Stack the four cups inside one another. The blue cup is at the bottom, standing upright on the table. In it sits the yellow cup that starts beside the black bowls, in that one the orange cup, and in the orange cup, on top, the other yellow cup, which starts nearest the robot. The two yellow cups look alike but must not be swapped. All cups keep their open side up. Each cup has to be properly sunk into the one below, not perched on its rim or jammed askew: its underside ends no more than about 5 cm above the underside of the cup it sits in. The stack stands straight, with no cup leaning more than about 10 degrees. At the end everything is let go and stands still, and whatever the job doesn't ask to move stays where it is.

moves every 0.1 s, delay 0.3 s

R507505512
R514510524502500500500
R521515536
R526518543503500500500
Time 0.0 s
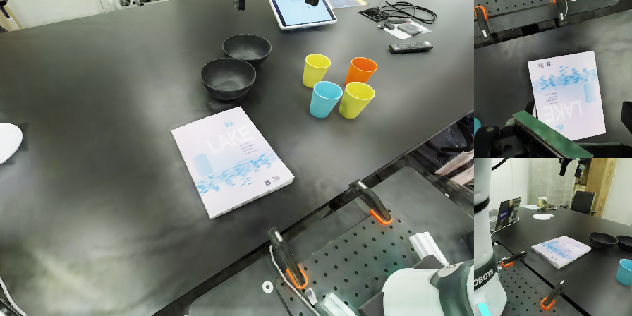C554 R511532325503598481404498474088e575439243

R528519545
R522515535
R521514535502498500500
R520513538503498500500
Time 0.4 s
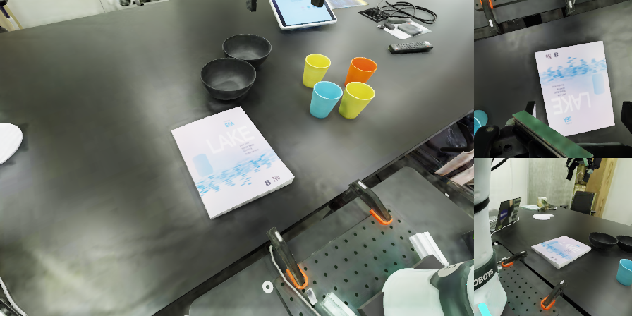C554 R518537336502599483403498475088e574439247

R523514542503498500500
R519512536
R520513537502499500500
R521514539
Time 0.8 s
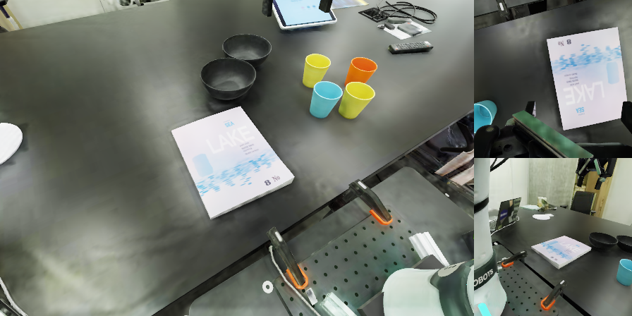C554 R523541344502599485403498475088e572439251

R524516543503498500500
R520513537
R521514538503499500500
R521515539503499500500
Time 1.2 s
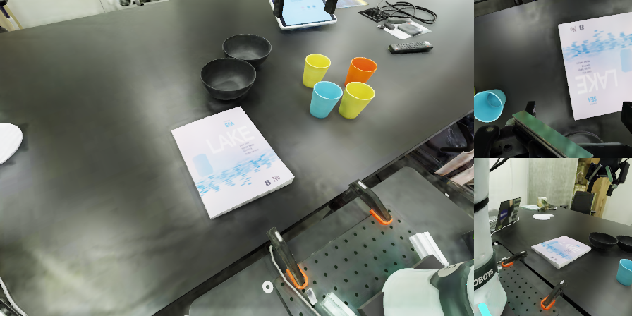C554 R528545353501599487403498475088e571439257

R524517543503499500500
R521514536
R522516537502498499500
R522517539502498499500
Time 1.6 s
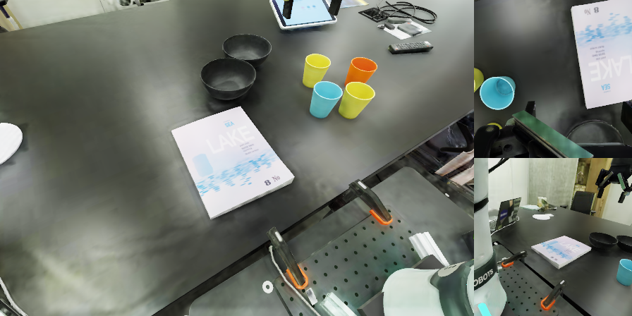C554 R534550363500600490403498475088e570440263

R524518543503498499500
R520515536502498499500
R521517538502498499500
R522518539503498500500
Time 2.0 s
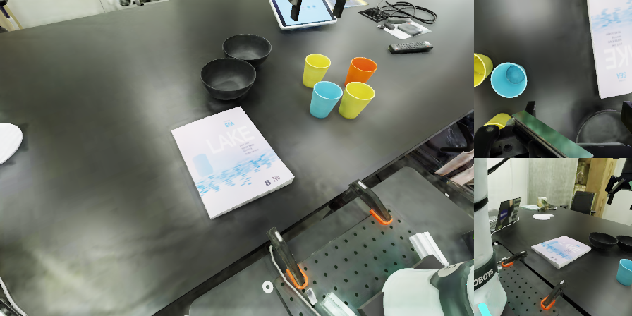C554 R540555372500600492403498475088e569442270

R524520543503498500500
R521517536
R521519536502499500500
R520520538
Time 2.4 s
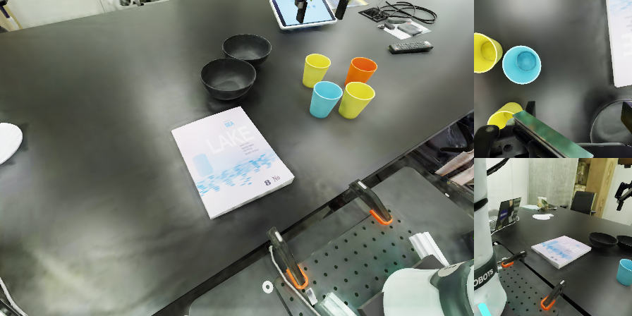C554 R546560381500600495403499474088e568444278

R522522542502499500500
R518519535
R518521536502499501500
R518523537
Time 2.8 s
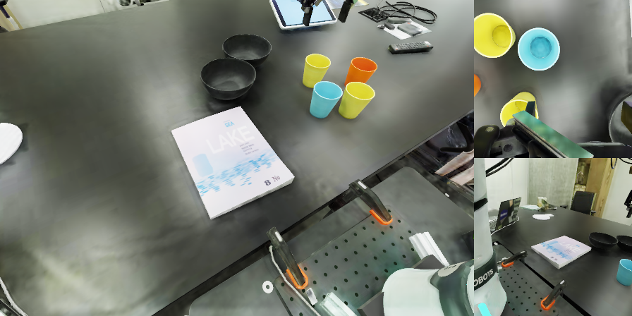C554 R552565390501600497403500474088e567447286

R519525541
R516521535501499502500
R516525535
R515526534
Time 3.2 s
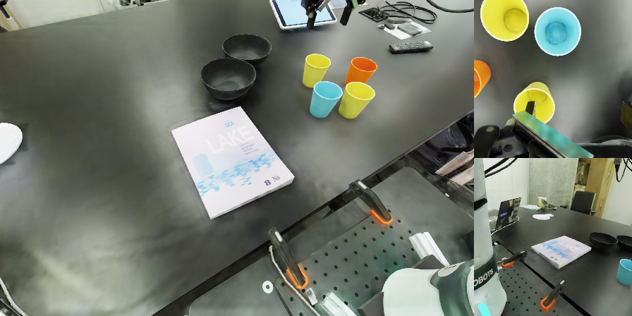C554 R558571399501600499403501474088e567452294

R515526532
R514525530501499501500
R510519524
R507517519
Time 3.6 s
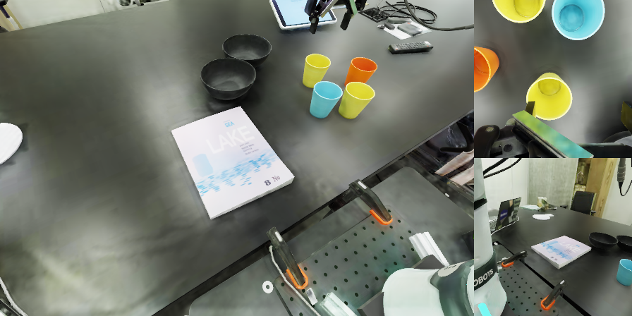C554 R562578407501600499403501474088e567457301

R504515515
R504514513
R504513511
R504512510
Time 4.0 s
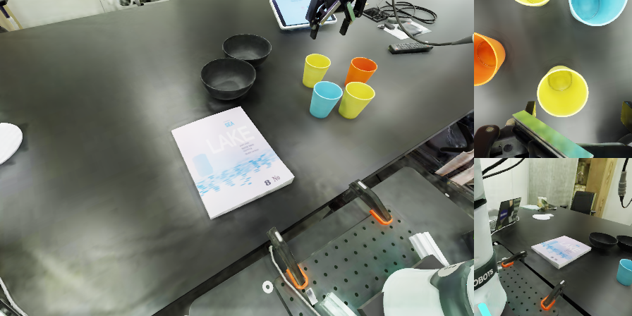C554 R565583412501600500404501474088e567462307

R504512510
R503511509
R503511509
R503508508
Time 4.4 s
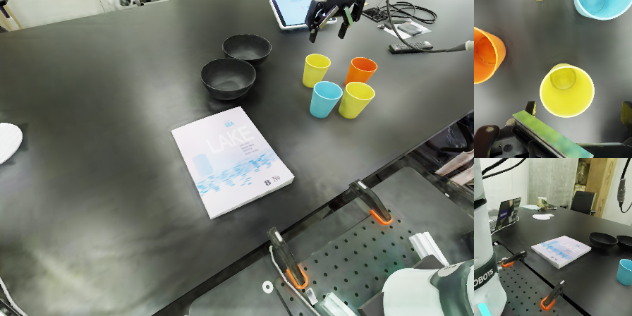C554 R566587414501600500404501474088e567464309

R502506507
R502504506
R501502505
R501502504
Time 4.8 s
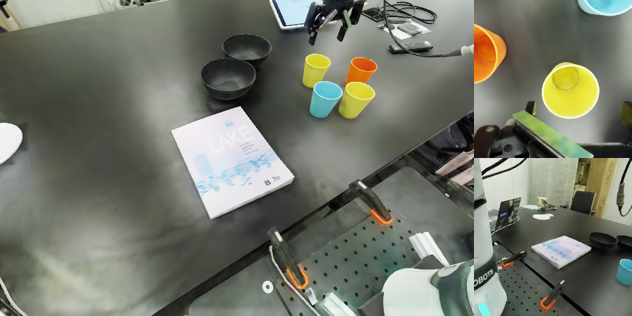C554 R566588415501600500404501474088e567465310

R501502504
R501502503
R501502503
R501501502
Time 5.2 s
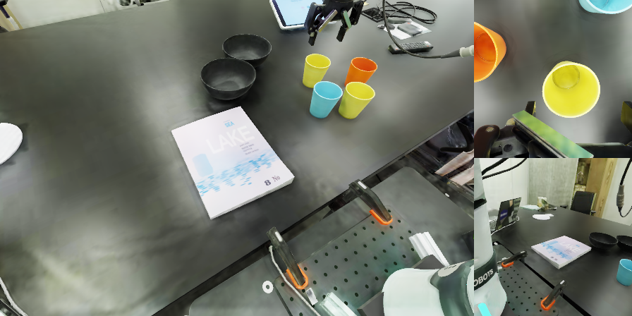C554 R566588415501600500404501473088e567466311

hold
hold
hold
hold
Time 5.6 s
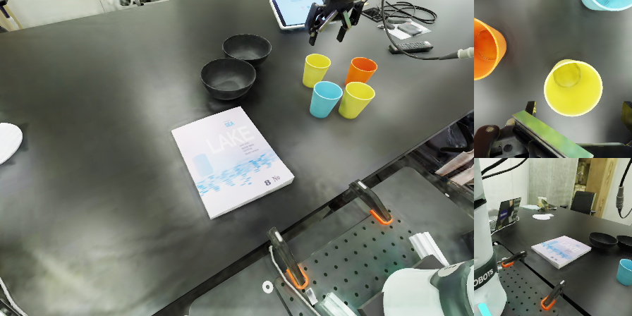C554 R567589416500600500404500473088e567467311

hold
R499511498
R498522497
R498530497
R498532497
R497529497
R497523498
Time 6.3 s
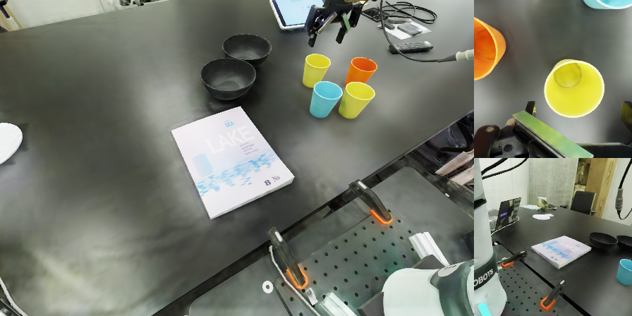C554 R567593416500600500404500473088e567468312

R496514498
R496510499
R496508499
R496509499
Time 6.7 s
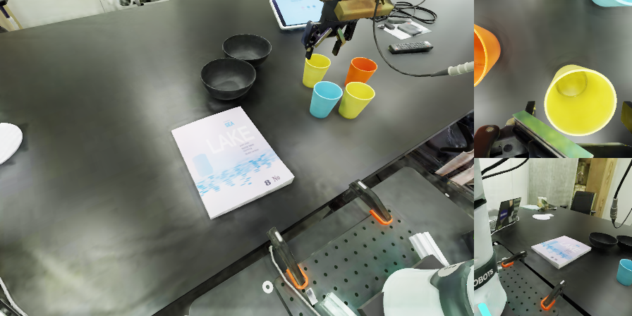C554 R567601415501600500404500473088e567472315

R496510499
R496511499
R496510500
R496507500
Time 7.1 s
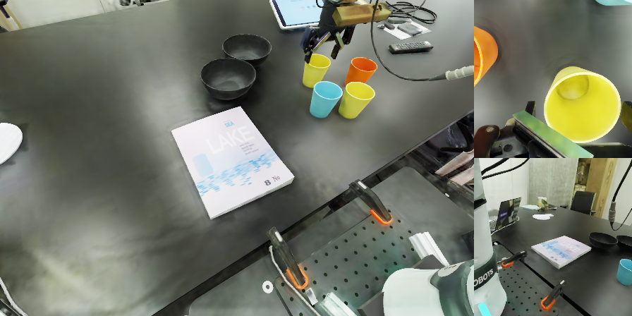C554 R567603415501600500404501473088e567473316

R496504500
R496501500
R496500500
R496500500
